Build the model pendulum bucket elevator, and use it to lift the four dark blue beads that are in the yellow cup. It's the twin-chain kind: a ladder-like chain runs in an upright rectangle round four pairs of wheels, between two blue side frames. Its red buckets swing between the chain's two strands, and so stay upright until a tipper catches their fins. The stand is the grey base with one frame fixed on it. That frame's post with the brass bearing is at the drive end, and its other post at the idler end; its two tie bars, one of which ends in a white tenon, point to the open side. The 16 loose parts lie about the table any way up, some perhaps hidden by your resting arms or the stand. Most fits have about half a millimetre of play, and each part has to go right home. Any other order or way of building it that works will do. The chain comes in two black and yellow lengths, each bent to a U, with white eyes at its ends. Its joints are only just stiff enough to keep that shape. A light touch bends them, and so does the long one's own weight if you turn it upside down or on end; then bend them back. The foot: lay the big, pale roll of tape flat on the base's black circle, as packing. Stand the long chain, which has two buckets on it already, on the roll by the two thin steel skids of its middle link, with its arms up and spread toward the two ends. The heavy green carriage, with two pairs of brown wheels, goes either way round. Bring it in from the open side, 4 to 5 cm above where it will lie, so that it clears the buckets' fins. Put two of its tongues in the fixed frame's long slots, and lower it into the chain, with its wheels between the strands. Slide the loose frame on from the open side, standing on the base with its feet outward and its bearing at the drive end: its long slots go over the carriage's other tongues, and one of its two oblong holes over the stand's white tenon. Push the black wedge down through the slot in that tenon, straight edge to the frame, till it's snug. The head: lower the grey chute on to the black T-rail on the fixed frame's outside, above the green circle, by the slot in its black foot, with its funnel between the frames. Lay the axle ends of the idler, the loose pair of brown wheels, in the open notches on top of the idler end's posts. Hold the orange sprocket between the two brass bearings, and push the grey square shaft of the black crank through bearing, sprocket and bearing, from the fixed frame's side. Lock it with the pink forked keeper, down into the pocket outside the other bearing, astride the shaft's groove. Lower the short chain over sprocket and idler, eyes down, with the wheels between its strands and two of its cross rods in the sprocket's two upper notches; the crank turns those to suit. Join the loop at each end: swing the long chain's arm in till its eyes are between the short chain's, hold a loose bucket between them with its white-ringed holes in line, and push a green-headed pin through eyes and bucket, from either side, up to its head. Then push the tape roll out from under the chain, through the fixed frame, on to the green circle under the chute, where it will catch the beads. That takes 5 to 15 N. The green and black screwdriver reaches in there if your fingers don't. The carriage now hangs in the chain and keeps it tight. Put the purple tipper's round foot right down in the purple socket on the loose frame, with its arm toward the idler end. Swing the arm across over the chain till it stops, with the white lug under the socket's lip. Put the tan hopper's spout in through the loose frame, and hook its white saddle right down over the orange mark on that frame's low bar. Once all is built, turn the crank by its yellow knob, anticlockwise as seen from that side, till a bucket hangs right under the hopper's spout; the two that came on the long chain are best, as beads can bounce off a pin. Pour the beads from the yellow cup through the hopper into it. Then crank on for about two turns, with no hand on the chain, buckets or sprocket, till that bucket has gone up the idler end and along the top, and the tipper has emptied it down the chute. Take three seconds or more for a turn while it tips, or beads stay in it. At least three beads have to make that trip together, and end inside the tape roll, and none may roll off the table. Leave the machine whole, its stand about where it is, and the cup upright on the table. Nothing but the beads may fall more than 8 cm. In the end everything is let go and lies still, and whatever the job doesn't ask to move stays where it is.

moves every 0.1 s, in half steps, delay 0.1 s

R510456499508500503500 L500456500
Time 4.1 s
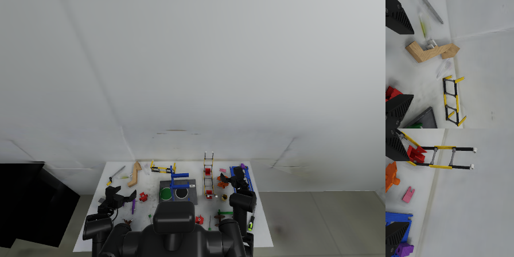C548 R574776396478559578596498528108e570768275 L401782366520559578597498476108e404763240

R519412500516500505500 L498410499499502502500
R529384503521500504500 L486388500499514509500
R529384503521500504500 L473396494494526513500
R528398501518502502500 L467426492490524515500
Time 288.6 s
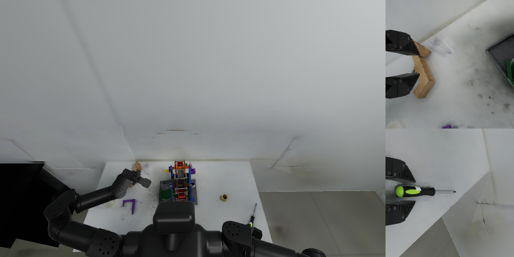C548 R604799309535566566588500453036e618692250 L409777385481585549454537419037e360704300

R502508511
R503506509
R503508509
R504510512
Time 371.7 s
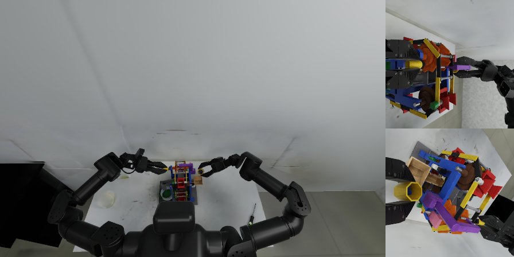C548 R521744377435576508462460583035e617686302 L468733375587549506507500400016e363713304

hold
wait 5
R500506500514500493490
R502512501529500485490
R499510497534500484490
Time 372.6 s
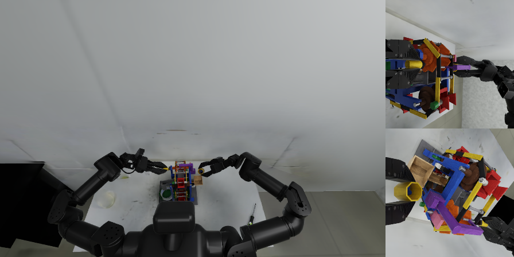C548 R522745378439578513461456581035e617687301 L468733375587549506507500400016e363713304

R499512497534500484490
R497512498534500484490
R495514497533500483490
R494512494533498483490
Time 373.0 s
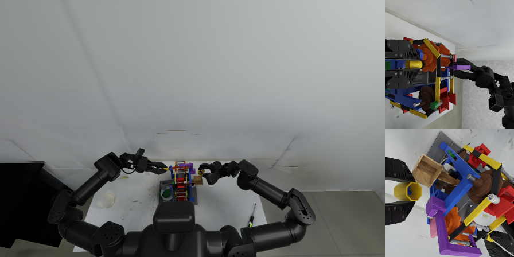C548 R523748379449579533455442568035e619691295 L468733375587549506507500400016e363713304

R496510492533498483490
R496508492533500486490
R493510488533500486490
R493510488532498485490
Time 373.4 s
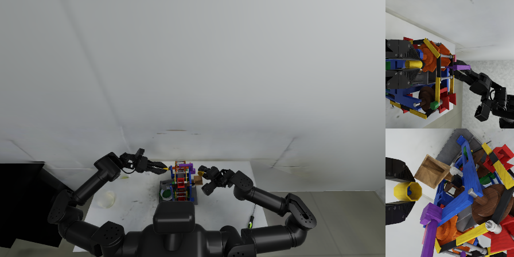C548 R523749379459574553447433552035e620695292 L468733375587549506507500400016e363713304

R492512487529498485490
R493512488522500488490
R493514486515498491490
R495510489517498492490
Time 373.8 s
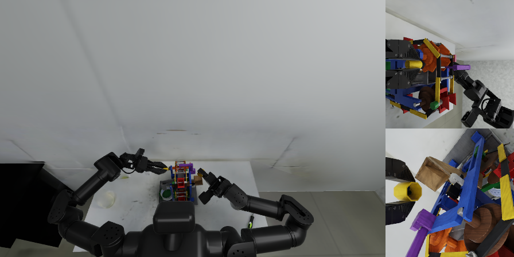C548 R522750379466565567440430538035e620697292 L468733375587550506507500400016e363713304

R497510491518500490490
R494512487515498491490
R493514486515498491490
R497510491518500490490
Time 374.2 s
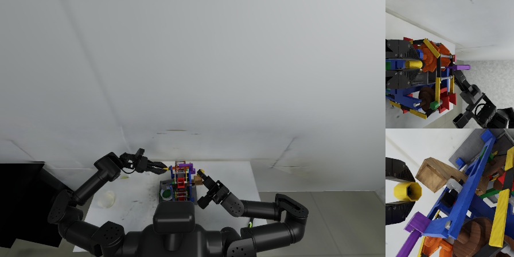C548 R522750379470557577435429527035e620697296 L468733375587550506507500400016e363713304

R493512486517498489490e487510537
R495512485517498489490e485516538
R498510489517500489490
R498512489517500489490
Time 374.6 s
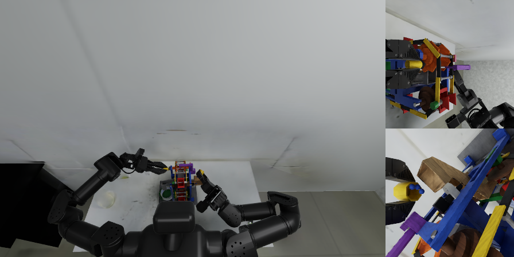C548 R521749378473547584430430517035e617698302 L468733375587550506507500400016e363713304

R495510489518500490490
R498512489517500489490
R497512491517500489490e481534528
R498506496512500493490
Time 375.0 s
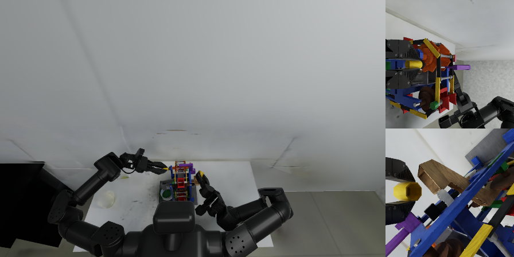C548 R521749376477536591424435506035e612701313 L468733375587550506507500400016e363713304

R498508499
hold
hold
hold
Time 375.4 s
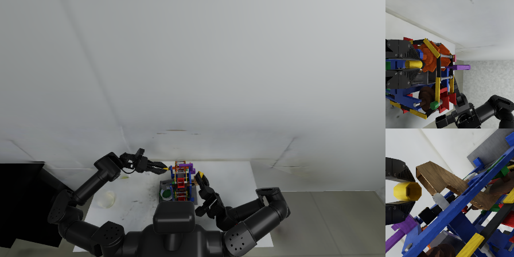C548 R521750376478533592423436504035e611704314 L468733375587550506507500400016e363713304

hold
hold
hold
hold
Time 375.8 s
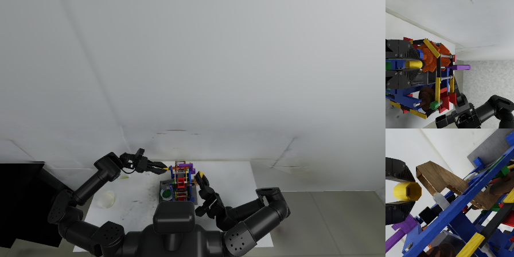C548 R521750376478533592423436504035e611704314 L468733375587550506507500400016e363713304

hold
hold
hold
hold
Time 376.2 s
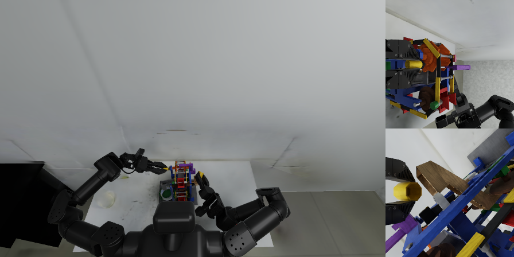C548 R521750376478533592423436504035e611704314 L468733375587550506507500400016e363713304

R502500501486500507490 L498492513
R502500504471500515490 L497486529
R502488504469500518490 L497488541
R501480506471500519490 L496496543
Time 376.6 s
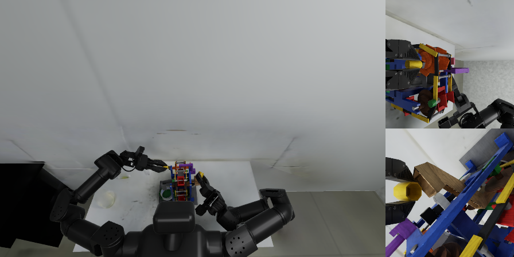C548 R521753376475545586427433514035e614700309 L467732378587550506507500400016e364713307

R502480508471500519490 L496508538
R501478510472500517490 L497516537
R501476513473500518490 L497526534
R503474517473502518490 L497532529
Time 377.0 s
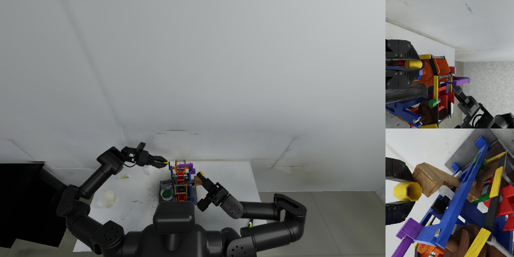C548 R521753376468562572435431532035e620697295 L467733386587550506506500400016e368715312

R505476518472502517490 L498540521
R503476514472500517490 L498544513
R504478512472502517490 L499548502
R503478509470502516490 L500552493
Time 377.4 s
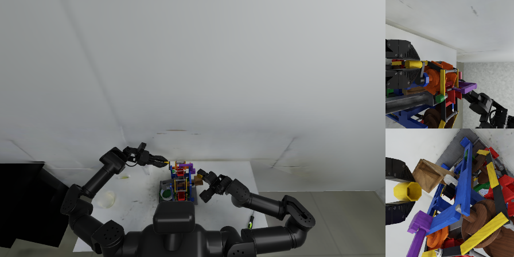C548 R522751377460573556444432548035e621696291 L467739389587549506506501400016e369718313

R502480508470500516490 L500552481
R502480511470500516490 L501548472e494520480
R503482509470502516490 L503542459e490516475
R503482507470502516490 L503534452494502501500
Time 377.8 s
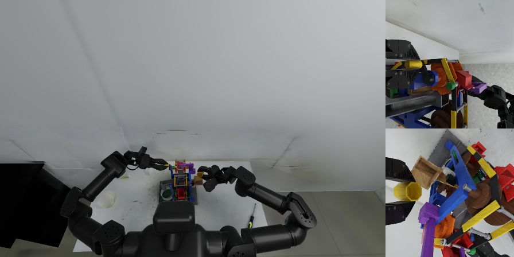C548 R522748377451578538452439564035e620693294 L467746387587549508508502400016e368720310

R502484504468500515490 L504518447
R501486506468500515490 L505506446
R505492503467502517490 L505492448
R510498499467504517490 L504482454
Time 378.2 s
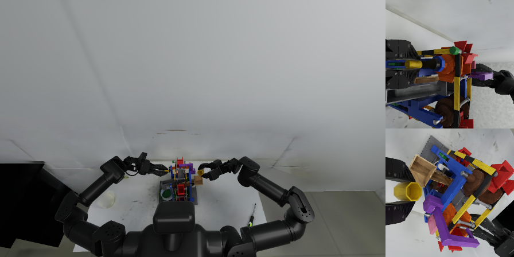C548 R522745377442579520459451577035e619689297 L467749379586550507508501400016e365720304

R527514492473514518490e509532479 L503472463
R541530481480522520490e521554447 L504466469
R550542471484528521490 L502462479
R550544468487528520490 L502460487
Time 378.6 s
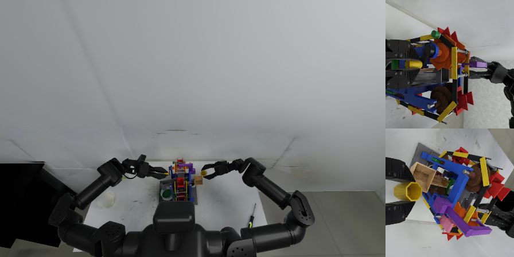C548 R528748375433573514474460588035e620695293 L468745372586550506507500400016e362716301

R534532477491518513490 L502468494
R536534478492518512490 L499468502
R541536474490524515490 L500464507
R535534475491520513490 L500470507
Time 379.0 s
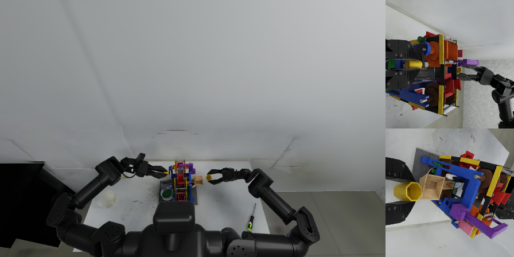C548 R535754372430568519489463592035e622703281 L468739371586550506507500400016e362715301

R534536477491520513490 L500474514
R539540478490522515490 L498474521
R533538479490520512490 L498476521
R531542482491520511490 L499482523e511512519
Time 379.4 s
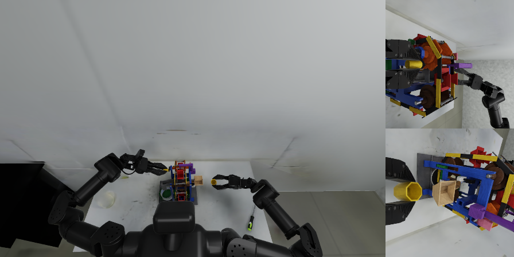C548 R544763367427563527509470595035e621710267 L468734374586550505507500400016e363715304

R535550480491522513490 L498486525e515514522
R532552480490518512490 L498488525
R534554481490520512490 L497496527
R535554483488522514490 L498500532
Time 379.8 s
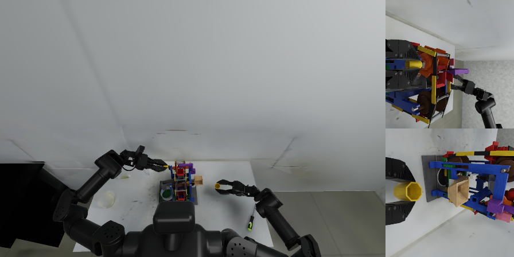C548 R551772364426559533524477594035e619713259 L467731379587550506506500400016e366716308

R532554480487520513490 L497502529
R531552482490520512490 L498508525
R534554481488522514490 L497512527
R534554481488520514490 L498514525
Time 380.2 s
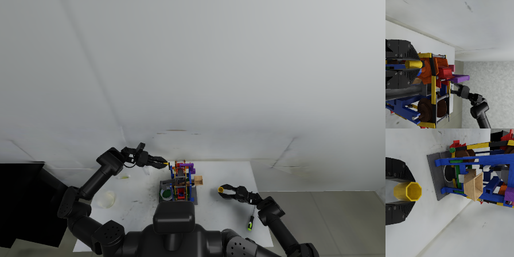C548 R558782361426555540539487591035e617716253 L467732384587550505506500400016e368718311

R533552483490520512490 L497520522
R535554483488522514490 L498524521
R532550485490520512490 L498524518
R517528492496512507490 L498534513
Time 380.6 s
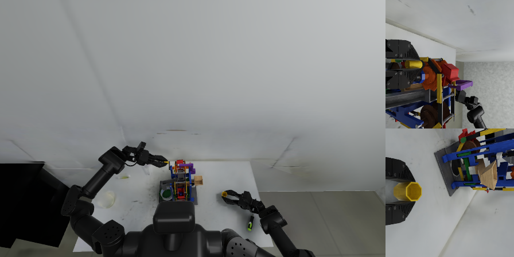C548 R565793357428552546553498585035e615718250 L467735388587550505506500400016e370719313

R503504499 L499542509
R498496503 L500550500
R498498503 L498552492
R499498502 L500550478
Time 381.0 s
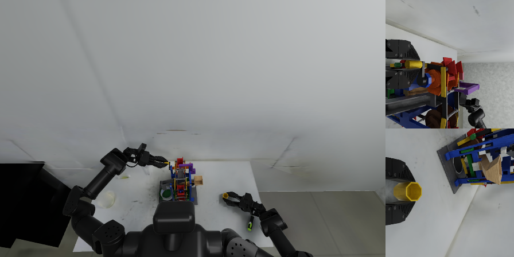C548 R567795356429552547555500583035e614719249 L467741389587549506507501400016e370721312

L502546468
L502540456e488514471
L502532449e486512470
L503518463
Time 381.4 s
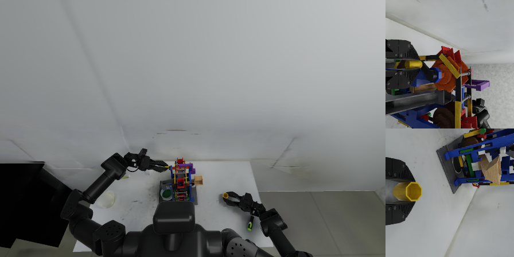C548 R567795356428551548555500583035e614720249 L467748385586550508508502400016e368723308

L504504469
L502500468
L504498464
L503498478
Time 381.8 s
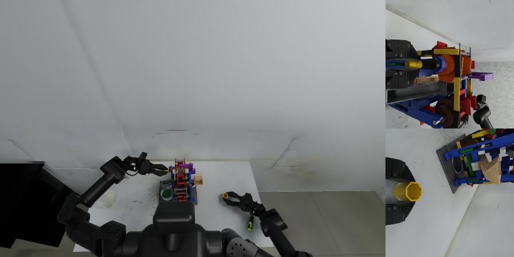C548 R566795356428551548556500583035e614720249 L467749379586550507508501400016e366723305

L501494484
L502492482
L502490482
L503490485
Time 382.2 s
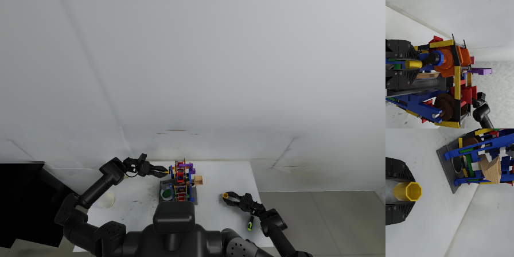C548 R567795356428551548556500583035e614720249 L467749376586550506507500400016e365722303

L503490485
L503488485
L502490489
L502494494
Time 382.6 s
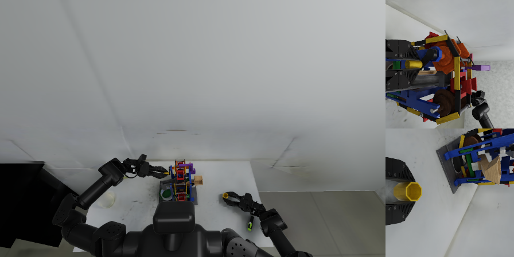C548 R567795356428551548556500583035e614720249 L467747374586550506507500400016e364721302

L501496496
L501496496
hold
hold
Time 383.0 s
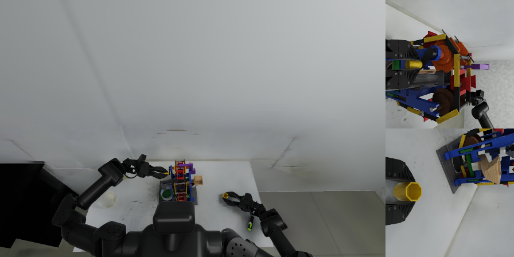C548 R567795356428551548556500583035e614720249 L467747374586550506507500400016e364721301

hold
R500508500 L501496496
R500518500 L501492491
R498526499 L501488491
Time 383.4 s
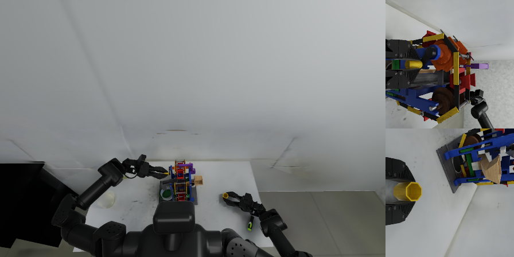C548 R567795356428551548556500583035e614720249 L467747374587550506507500400016e364721301

R497526501 L501488491
R499524502 L500486493
R500524500 L502486494
R500514500 L501486496
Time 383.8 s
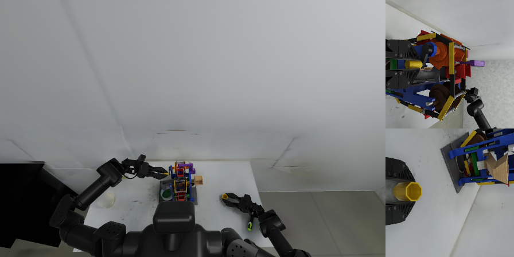C548 R566801356428551548556500583035e614722251 L468744372587549506507500400016e363719300

R500506500 L499484497
L501484498
L500484500
L499482502
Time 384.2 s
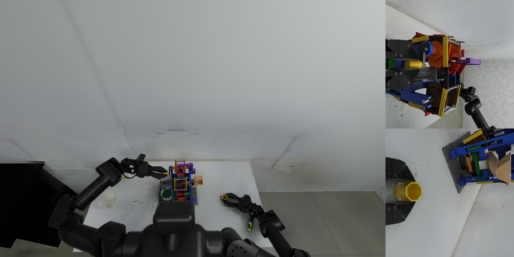C548 R567802356428551548556500583035e614723252 L468741371587550506507500400016e362718300

L501482503
L499484504
L499486504
L500484507
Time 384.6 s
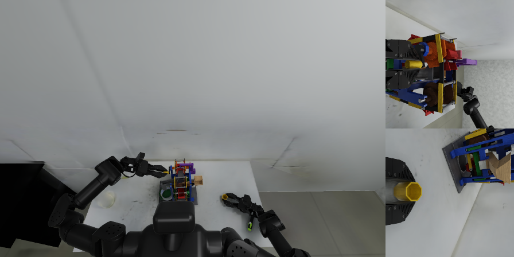C548 R566802357428551548556500583035e614723252 L468738371587550506507500400016e363717301

L499484509
L498484511
L500486512
L498488513
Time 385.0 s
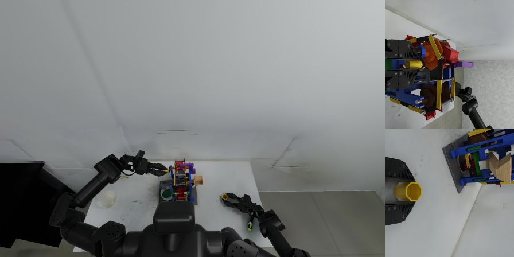C548 R566802357428551548556500583035e614723252 L468735373587550506507500400016e363717303

L498488513
L497490515
L499492516
L498494513
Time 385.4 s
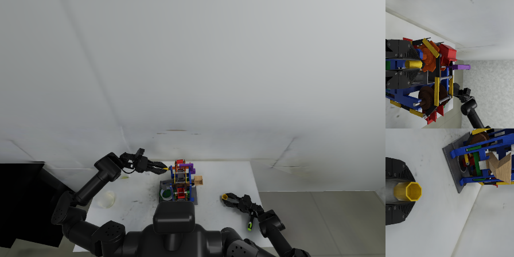C548 R566802357428551548556500583035e614723252 L468733375587550506506500400016e364717305

L498496513
Re494508494 L498496513
Re494508494 L500498512
L499500509
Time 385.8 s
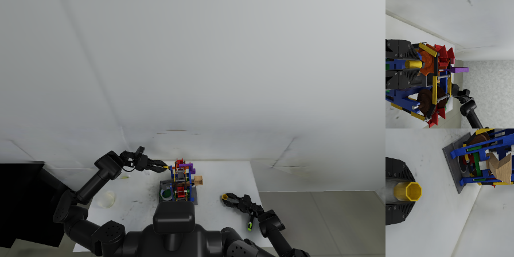C548 R566802357428551548555500583035e614724251 L467732377587549506506500400016e365718306

L499500504
hold
hold
hold
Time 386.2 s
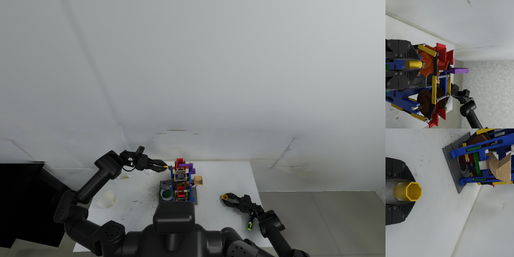C548 R566802357428551548556500583035e614724251 L467732377587549506506500400016e365718307

hold
hold
hold
hold
R500500500500500500515 L500500500500500500517
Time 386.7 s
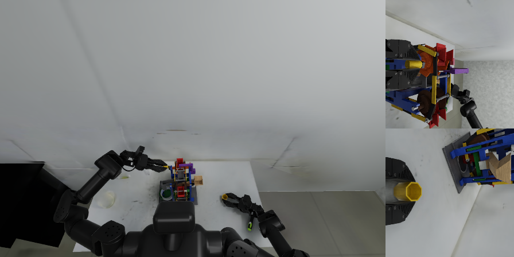C548 R566802357428551548556500583035e614724251 L467732378587550506507500400016e366718307

R500500500500500500515 L501500498500500500517
R500500500500500500513 L499502497500500500514
R497496501500500500506 L499502497500500500505
L499504497
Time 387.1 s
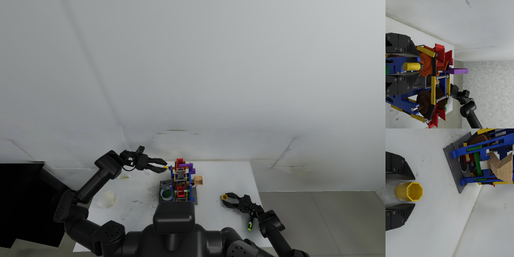C548 R567803356429551548556500583048e614724251 L468731378587550506507501400031e366718307

R499496502 L499504497
hold
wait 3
R518486490 L478488497
R536474478 L456474498
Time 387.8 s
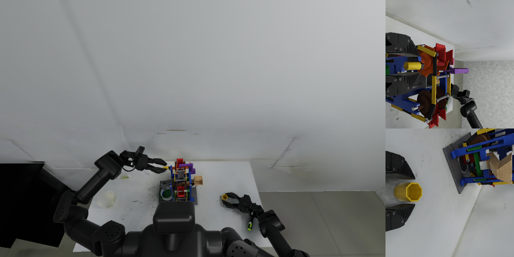C548 R567802356429551547555500583049e613723250 L467731377587550506507500400032e365717306

R546462470 L443482491498496511500
R545454468 L446496484497494519500
R541446470 L462508477496492524500
R536440474 L478516479496492524500
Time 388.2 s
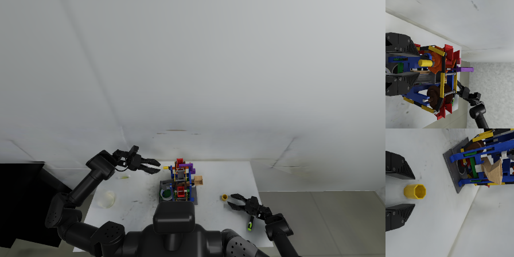C548 R575794351428551547555500583049e613719244 L457730375582557507510498400032e362712302

R535438475 L485520478496492524500
R522462485 L490514486499496516500
R508488496 L488520482498494521500
L482534473494490532500
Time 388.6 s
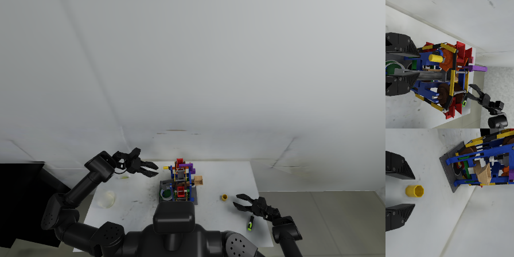C548 R581785347429551548556500583049e611714239 L454733371574567509514498401032e361709301

L479536467495488537500
L483534467495490537500
L484532470495492533500
L489526473496492528500
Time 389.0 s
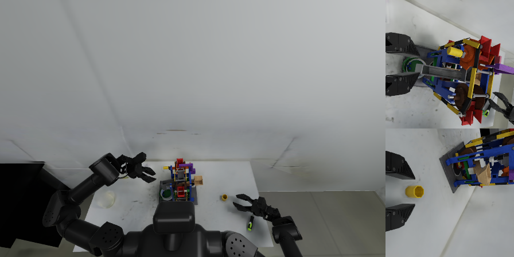C548 R581785347429551548556500583049e611714238 L449741364552585510524497403032e363707305

L487522480497492522500
L496510488500498512500
L497510491498498511500
L494512491497496512500
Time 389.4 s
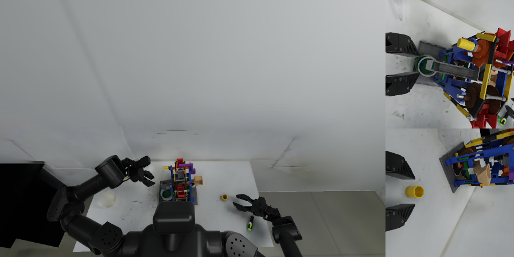C548 R581785347429551548556500583049e611714238 L447745361541591511528499404032e365706309

L493510493498496513500
L491506496500496512500
L491506496499496509500
L491506496499496509500
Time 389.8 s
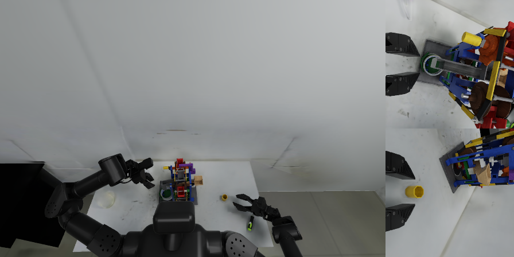C548 R581785347429551548556500583049e611714238 L446748358533594510530499405032e366698311

L492508495499496509500
L494504498500498507500
L494502501
hold
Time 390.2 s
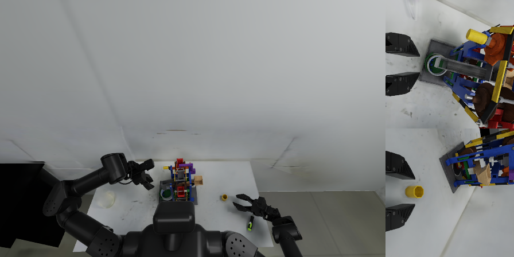C548 R581785347429551548556500583049e611714238 L445749357529595510532500405032e366694312

hold
hold
hold
hold
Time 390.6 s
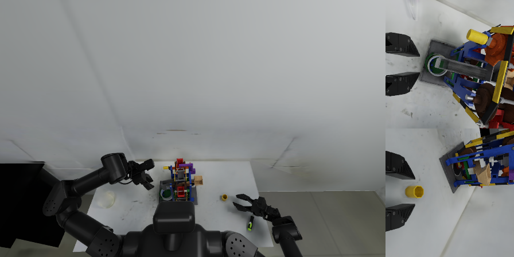C548 R581785347429551548556500583049e611714238 L445749357528595510532500405032e366694312

hold
hold
hold
hold
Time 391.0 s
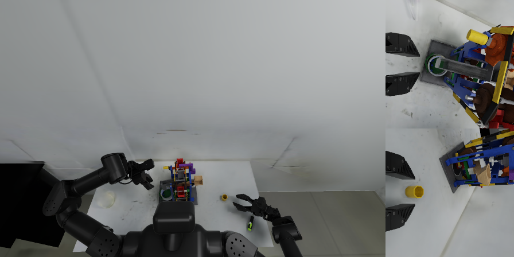C548 R581785347429551548556500583049e611714238 L445749358528595510532500405032e366694312

hold
hold
hold
hold
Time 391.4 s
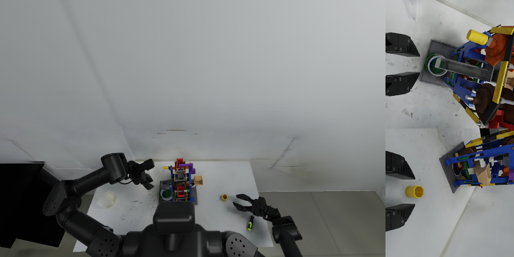C548 R581785347429551548556500583049e611714238 L445749358528596510532500405032e366694312

done
